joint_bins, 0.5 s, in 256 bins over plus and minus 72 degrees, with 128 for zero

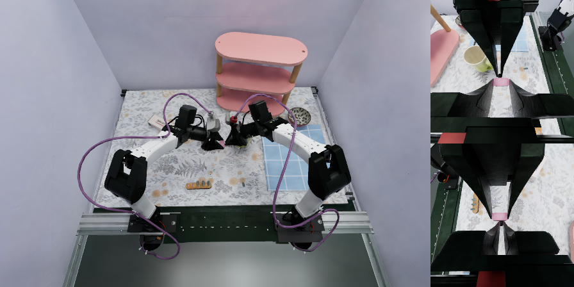R joints 27 96 70 -23 -53 -40, 301 -13 158, -1 89 -45, 100 0 -3, 7. L joints -26 94 63 -10 59 35, 297 11 158, -2 -94 -34, -100 1 1, 36. Camera -177 29 949, 51 1 -86, 0 -100 -1

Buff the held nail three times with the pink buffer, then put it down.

128 128 128 128 128 128 7 128 128 128 125 132 132 73
